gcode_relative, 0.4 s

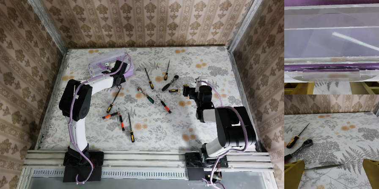R 384 -286 87, 91 0 -42, 0 -100 -1, 93. L 464 182 50, 58 24 -78, 37 -93 -1, 47. Camera -150 -38 954, 48 5 -87, 2 -100 -5

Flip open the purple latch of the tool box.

T2 G91 G1 X0.8 Y0.9 Z-0.7 A3.5 B-8.8 C-0.2 S30.5
